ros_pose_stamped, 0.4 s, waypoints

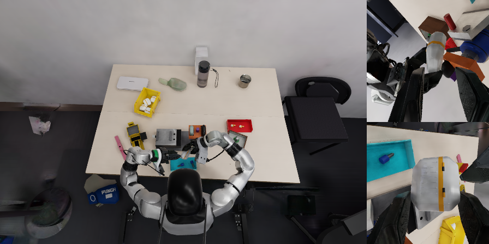R 240 -14 189, -15 69 -71, 12 72 68, 46. L 222 33 205, 15 -85 -51, 62 48 -62, 32. Camera 2 0 1058, 41 0 -91, -4 -100 -2
right_pose: {position: {x: 0.2397, y: -0.0144, z: 0.1891}, orientation: {x: -0.027, y: -0.923, z: -0.371, w: 0.093}}
right_gripper: {position: 0.0460}
left_pose: {position: {x: 0.2224, y: 0.0335, z: 0.2050}, orientation: {x: 0.253, y: 0.832, z: -0.440, w: 0.223}}
left_gripper: {position: 0.0317}

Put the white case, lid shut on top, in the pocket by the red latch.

right_pose: {position: {x: 0.2395, y: -0.0143, z: 0.1888}, orientation: {x: -0.027, y: -0.923, z: -0.371, w: 0.093}}
right_gripper: {position: 0.0325}
left_pose: {position: {x: 0.2191, y: 0.0143, z: 0.2000}, orientation: {x: 0.265, y: 0.860, z: -0.356, w: 0.252}}
left_gripper: {position: 0.0324}
